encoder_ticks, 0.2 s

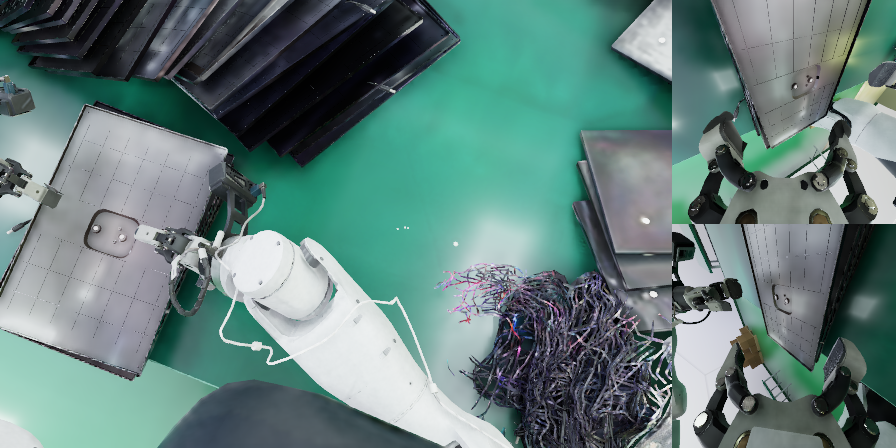R joints -49 -99 27 -80 3 50 35, 291 293 158, 2 77 -64, -1 -64 -77, 114. L joints 54 -7 -40 -67 -28 -29 -80, 295 520 144, -1 -50 -87, -2 -87 50, 119. Camera 190 5 1029, 24 9 -97, 36 -93 0
1495,919,2356,1135,2079,2620,2450,114,2663,1967,1590,1283,1729,1713,1141,119

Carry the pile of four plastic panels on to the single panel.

done
